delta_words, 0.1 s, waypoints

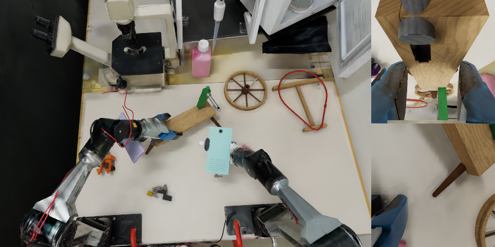R 132 960 220, -27 89 36, 11 -34 93, 27. L -58 874 286, 43 86 28, -53 -1 85, 68. Camera 984, -1 95 32, 100 1 0

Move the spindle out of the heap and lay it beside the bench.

R right 1 down 1 tipaway 0 open 1 L down 2 near 1 cw 1 tipleft 1 close 38
